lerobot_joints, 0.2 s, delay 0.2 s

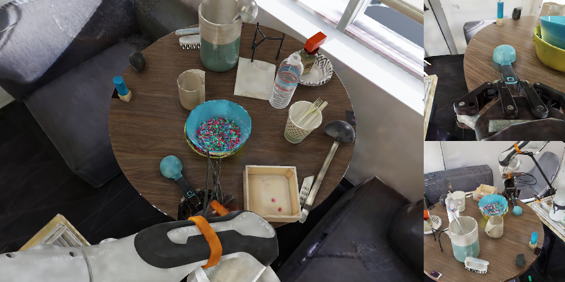R joints -67 -4 25 -143 57 94 37, 395 -62 23, 26 86 -43, 96 -29 0, 21. Camera 274 -234 733, 35 27 -90, 63 -78 1
{"j1.pos": -67.1, "j2.pos": -4.5, "j3.pos": 25.4, "j4.pos": -142.7, "j5.pos": 56.5, "j6.pos": 93.9, "j7.pos": 36.9, "grip.pos": 24}

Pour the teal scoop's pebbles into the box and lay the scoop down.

{"j1.pos": -67.1, "j2.pos": -4.8, "j3.pos": 25.2, "j4.pos": -142.9, "j5.pos": 56.7, "j6.pos": 93.4, "j7.pos": 36.7, "grip.pos": 0}
